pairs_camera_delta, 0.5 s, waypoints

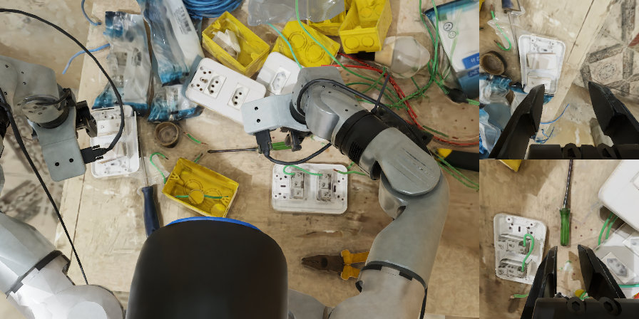R 79 -40 883, -16 32 93, -15 -94 30, 23. L -255 -33 838, 0 31 95, -96 27 -9, 50. Camera 883, 0 -30 -95

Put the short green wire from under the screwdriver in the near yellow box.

R: position x=-2 y=-7 z=-20 rotation rx=+0.0 ry=-0.7 rz=+0.2 grip=-8 | L: position x=+0 y=+0 z=+0 grip=-1
